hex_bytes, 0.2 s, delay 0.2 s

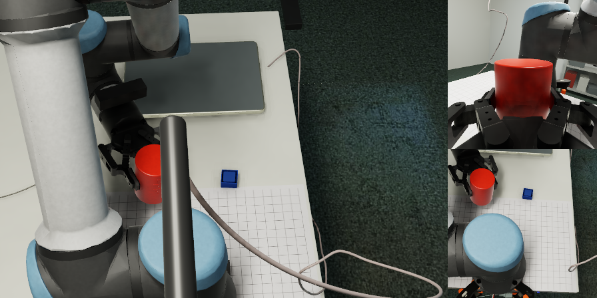R -123 826 540, 50 8 -86, -85 -14 -50, 64. Camera 918, 0 81 59, 100 0 0

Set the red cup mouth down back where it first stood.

7EB8027FE7FB7F7811B9C
